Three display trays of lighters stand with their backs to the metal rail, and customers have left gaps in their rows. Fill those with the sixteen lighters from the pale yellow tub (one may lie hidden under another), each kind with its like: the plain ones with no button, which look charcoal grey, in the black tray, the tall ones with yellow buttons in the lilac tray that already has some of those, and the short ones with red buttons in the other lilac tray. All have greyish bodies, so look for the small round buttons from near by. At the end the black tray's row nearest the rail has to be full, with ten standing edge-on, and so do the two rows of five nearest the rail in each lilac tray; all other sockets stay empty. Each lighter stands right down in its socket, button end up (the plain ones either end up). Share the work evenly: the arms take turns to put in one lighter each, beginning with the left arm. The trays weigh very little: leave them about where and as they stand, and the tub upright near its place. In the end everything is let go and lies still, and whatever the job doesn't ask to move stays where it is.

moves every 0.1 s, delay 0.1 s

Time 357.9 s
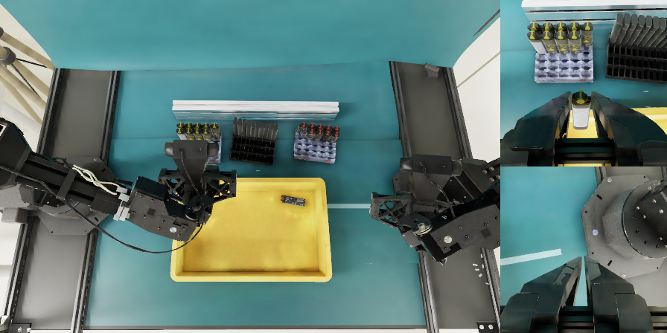C573 R586660285529582549596477482002 L475663304502570571600501497019

L498499506
L498500505
L499499503
hold
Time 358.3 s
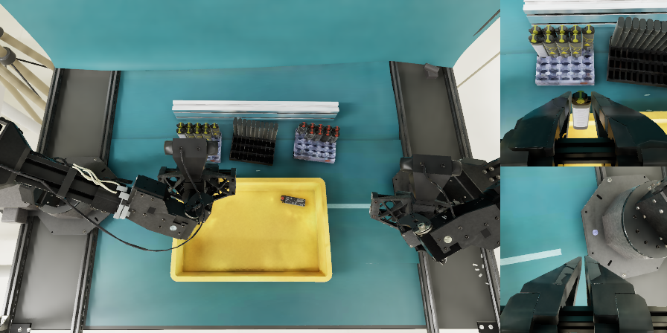C573 R586660285529582549596477482002 L475663305501569572600501497019

hold
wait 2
R492500502 L503500515505501498490
R483501504 L506499530510501497490
R478502505 L509499539512500495490
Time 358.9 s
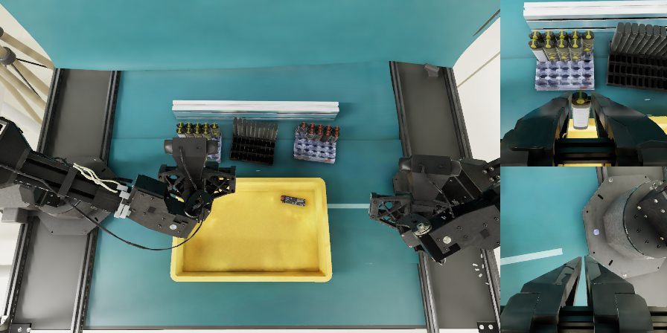C573 R583660285529582549596477483002 L476663310503565576600500497019

R471506507 L509503536514500497490
R465510508 L509508530515501499490
R461512509 L509511525515501501490
R461513509 L506512526515501501490
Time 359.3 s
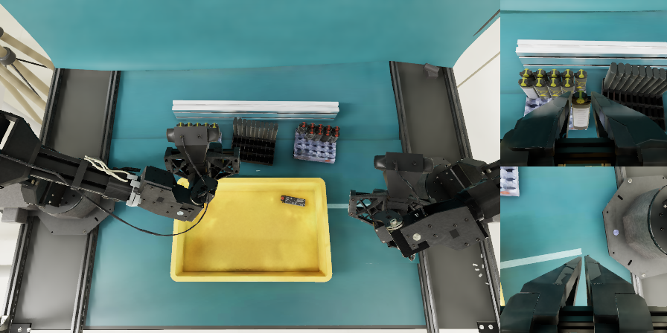C573 R572663287529582549596477483002 L478663321505551586600496497019

R461514509 L503513528515500501490
R461515509 L502513529515500501490
R462516509500501501500 L501513520510501502490
R462516509 L500512512505501503490
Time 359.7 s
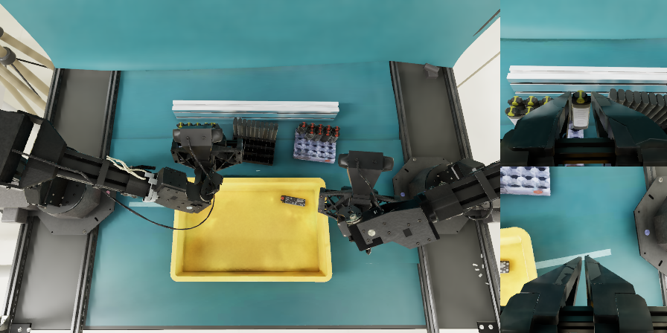C573 R559668289529582549596476482002 L479666331505536593600496496019

R462516509 L499512505
R462516509 L499513502
R462517510 L498513501
R464516510 L498513500
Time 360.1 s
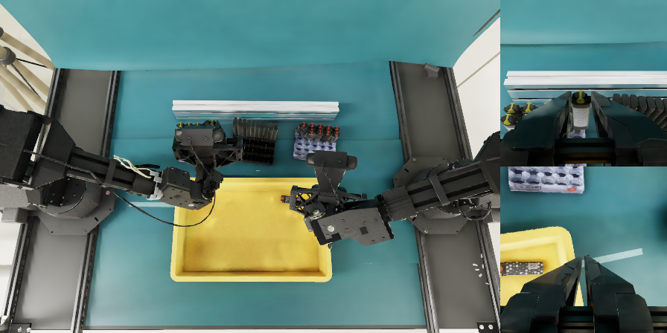C573 R547674291530582549595476482002 L479668332505535594600497495019

R476510507 L498511500
R480509506 L499510500
R482510505 L499510500
R482510505 L498510500
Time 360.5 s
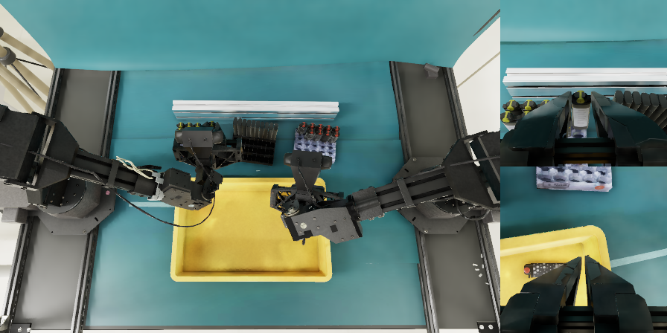C573 R537680293530582549595476482002 L479670332506535594600497495019

R485508505 L499509500
R488505504500501501500 L498509500
R489504504 L498508500
R491502504 L498508500
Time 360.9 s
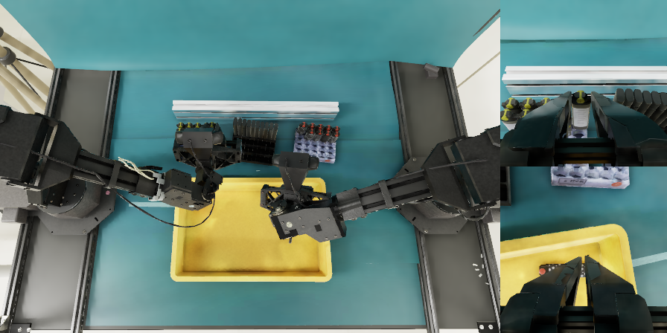C573 R533683294530582549595476481002 L478671332506535594600497495019

R494500504 L499510500
R497498502 L499512500
R498497502 L499514500
R498497502 L499513500
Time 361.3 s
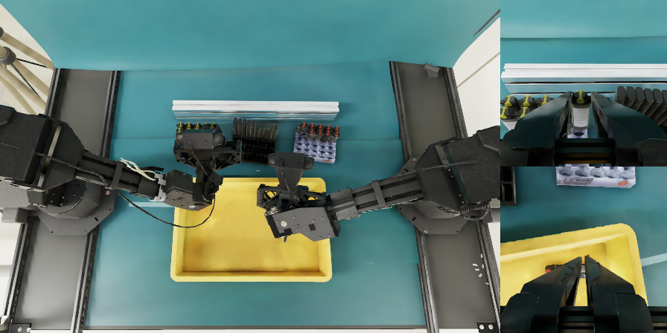C573 R532684294531582549595476481002 L478673332506535594600496495019

R499497502 L499509500
R499497502 L499507500
R499496502 L498506500
R499496501 L498506500
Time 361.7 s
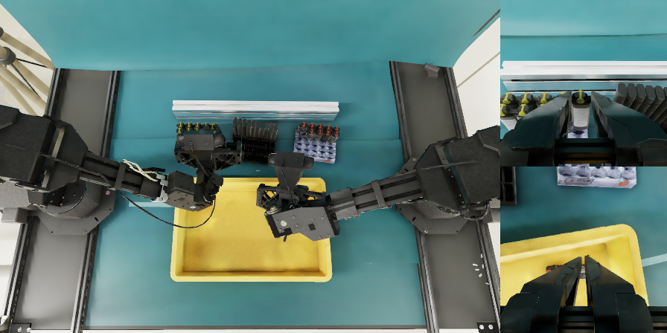C573 R532684294530582549595476481002 L478674332506535594600497495019

R499496501 L498506500
R499497500 L500504500
R499497500 L499503500
R499497500
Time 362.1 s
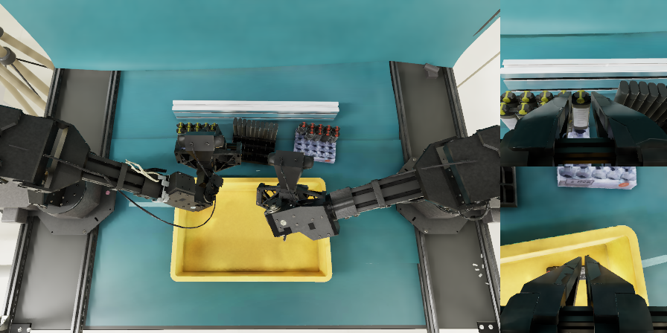C573 R532684295530582549595476481002 L478675332505535594600498495019

R499498500
hold
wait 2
R501508499 L500501500
R501516499 L500502500
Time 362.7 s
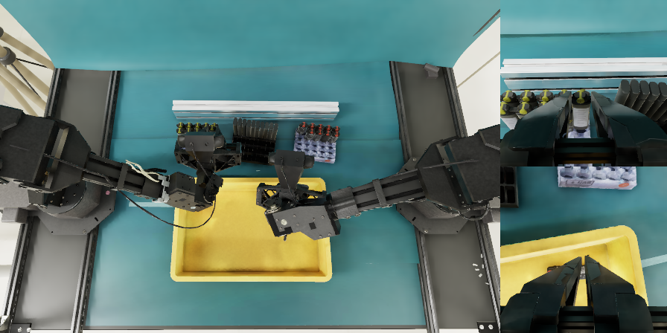C573 R531684295530582549595477481002 L478676332505535594600498495019

R502524500 L501504500
R504528500 L501504500
R505529501 L501504500
R506526501500501497500 L501503500
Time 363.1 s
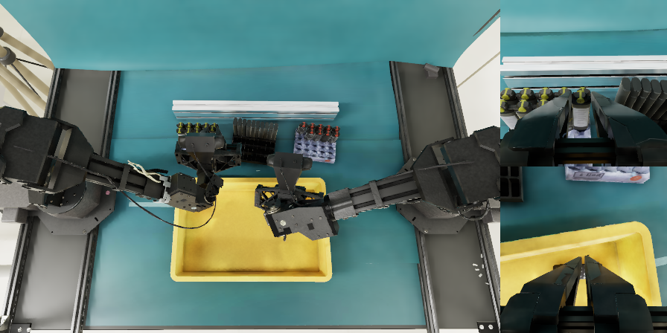C573 R530689294527584548596479482002 L478677332505535594600498495019

R507523501500501497500 L500503500
R507520501500501497500 L500502500
R507519501501501497500 L500502500
R507518501501501497500
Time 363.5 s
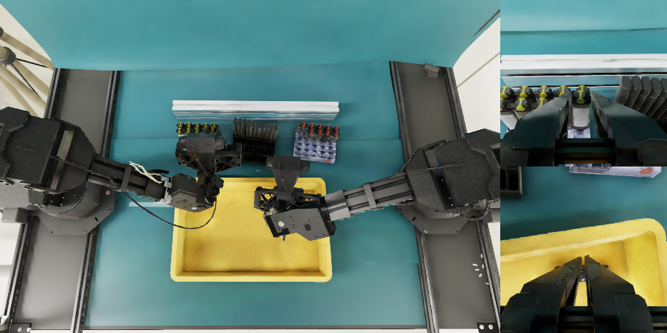C573 R530693294526584547596480482002 L478678332505535594600498495019

R507519501501501496500 L500502500
R507518501501501496500 L501502500
R507515501501501497500
R507511501
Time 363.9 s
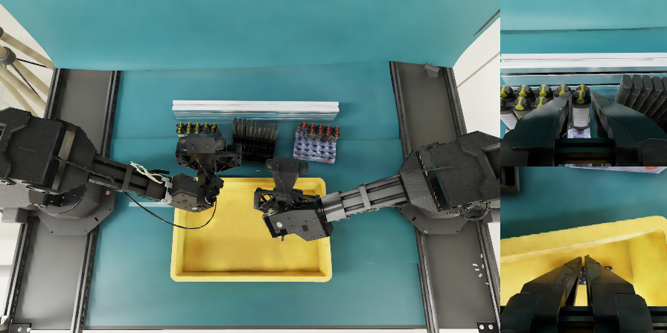C573 R530696294527584547596479482002 L478678332505535594600498495019

R508510501501501497500
R507509501501501497500
R507509501501501497500
R507509501501501497500
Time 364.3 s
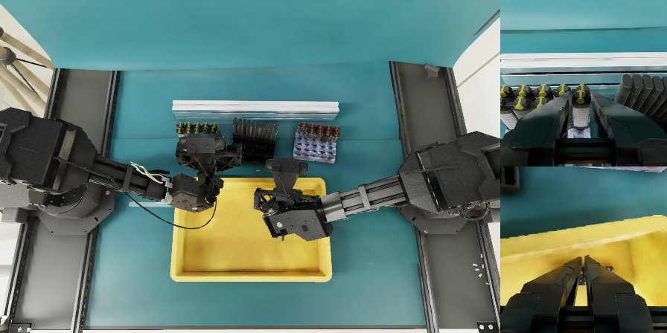C573 R530697294527584547596479482002 L478678332505535594600498495019

R506507501
R504504501
R502502500
hold
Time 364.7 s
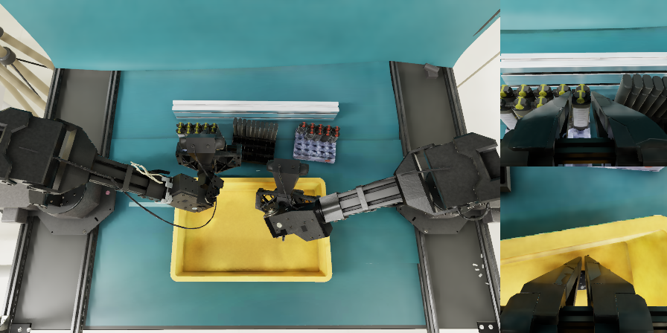C573 R531698295529583548596477481002 L478678332505535594600498495019

hold
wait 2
R498500491 L500499500500500499514
R496500482 L500499500500499499514
R494499475 L500499500500500500511
